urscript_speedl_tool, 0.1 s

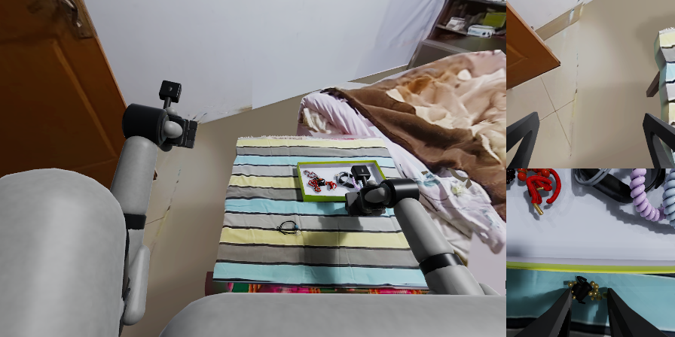R 315 646 452, -4 88 46, 100 1 8, 29. L -212 416 531, -12 65 75, 98 21 -3, 89. Base. Camera 659, 1 72 69, 100 -1 0

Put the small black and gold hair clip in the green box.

speedl(in_tool([0.007, -0.044, -0.045, 0.07, -0.03, -0.06]), a=5) # right
rq_move(185) # right
speedl(in_tool([0.000, 0.000, 0.000, 0.00, 0.00, 0.00]), a=5) # left
rq_move(3) # left
set_base([0.000, 0.000, 0.00])
